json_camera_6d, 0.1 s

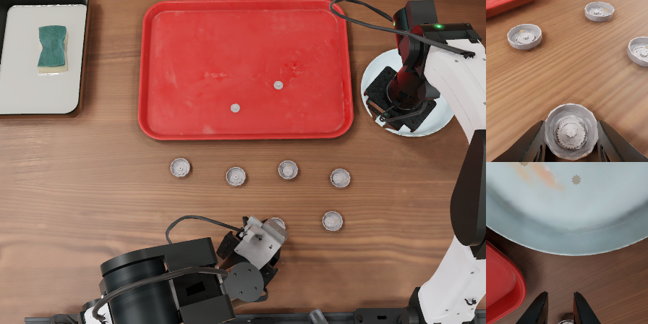R 247 -76 907, -9 32 94, 75 64 -15, 18. L 51 123 905, 56 -52 65, 78 61 -18, 35. Camera 913, 0 -30 -95
{"right": {"position": [0.247, -0.076, 0.907], "rotation": [0.651, -0.697, 0.300, 0.754, 0.640, -0.149], "gripper": 0.018}, "left": {"position": [0.051, 0.123, 0.905], "rotation": [0.299, -0.605, -0.738, 0.775, 0.605, -0.182], "gripper": 0.035}}

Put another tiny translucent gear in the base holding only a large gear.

{"right": {"position": [0.281, -0.103, 0.919], "rotation": [0.641, -0.733, 0.228, 0.767, 0.619, -0.168], "gripper": 0.017}, "left": {"position": [0.051, 0.123, 0.905], "rotation": [0.299, -0.605, -0.738, 0.775, 0.605, -0.183], "gripper": 0.030}}
